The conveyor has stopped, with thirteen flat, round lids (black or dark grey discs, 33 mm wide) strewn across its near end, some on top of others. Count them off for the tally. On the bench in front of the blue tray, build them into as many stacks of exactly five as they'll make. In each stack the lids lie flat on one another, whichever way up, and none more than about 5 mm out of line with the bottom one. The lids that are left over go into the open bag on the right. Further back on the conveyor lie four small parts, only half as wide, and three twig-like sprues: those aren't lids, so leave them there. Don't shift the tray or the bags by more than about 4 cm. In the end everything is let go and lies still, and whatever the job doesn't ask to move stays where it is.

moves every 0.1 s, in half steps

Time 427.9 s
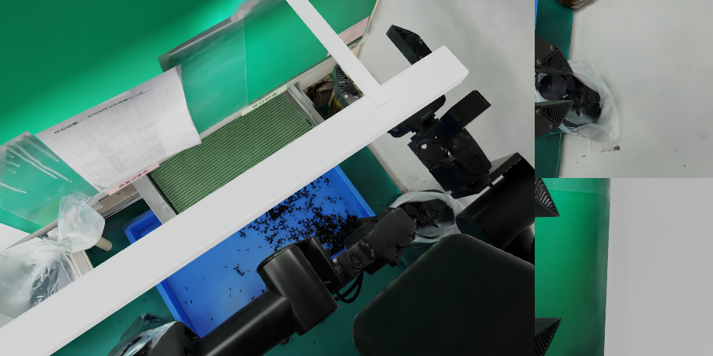C573 R532649354440486579580495560103e619697243 L574731301564560547559500420031e467691220

L610552541503516500500
L584578533500508500500
L560584524
L539578515
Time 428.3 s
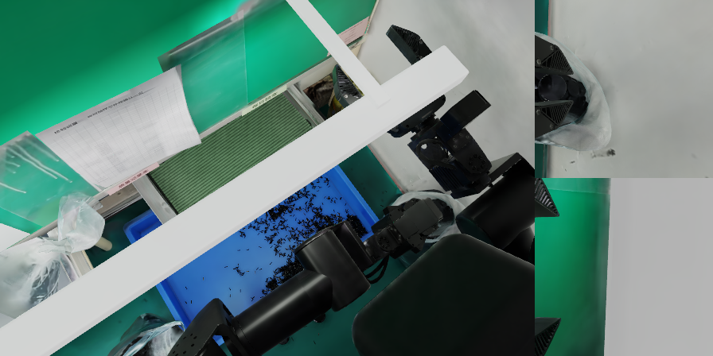C573 R532649354440486579580495560103e619697243 L589745307566560545555501417031e480694228

L531562509
L521538506
L513526503e522508494
L506512502e513506493
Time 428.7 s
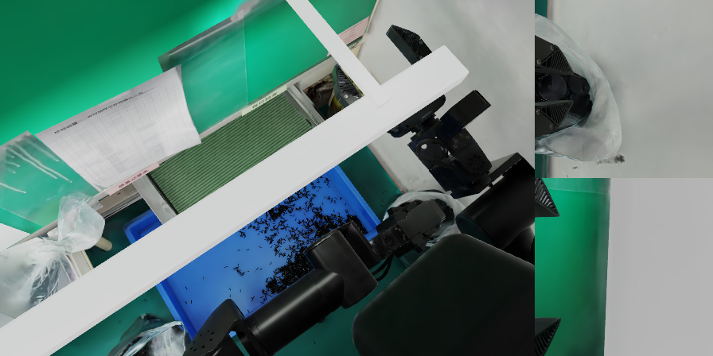C573 R532649354440486579580495560103e619697243 L593752308566560544555501416031e485695229

L503502500
hold
hold
hold
L499498502500500500514
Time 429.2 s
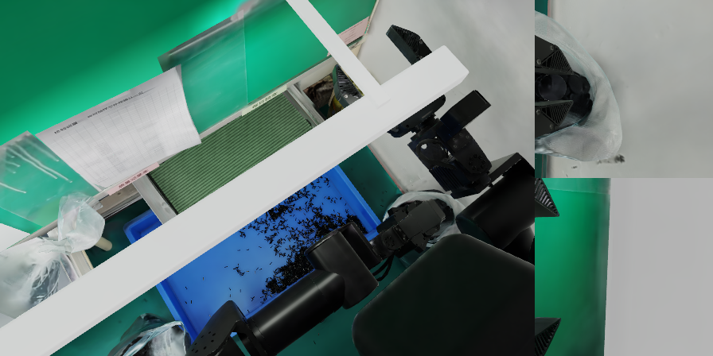C573 R532649354440486579580495560103e619697243 L593753309566560544555501416032e486695228

L500500500500500500511
L500500500500500500508
hold
hold
